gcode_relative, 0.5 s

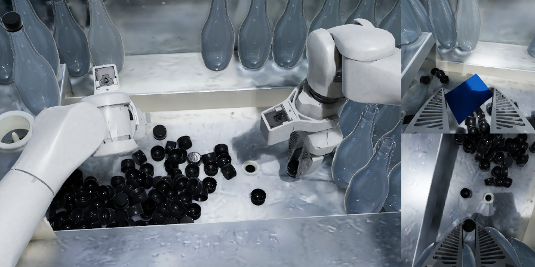R 589 -201 86, 8 2 -100, 96 28 8, 27. L 696 141 100, 60 7 -79, 13 -99 1, 104. Camera 20 17 981, 59 -3 -81, -6 -100 0

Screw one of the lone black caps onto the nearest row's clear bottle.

T1 G91 G1 X16.2 Y50.0 Z98.7 A-5.2 B-11.7 C32.5 S22.7
T2 G91 G1 X-87.5 Y32.7 Z87.9 A0.4 B-13.6 C-12.4 S101.4
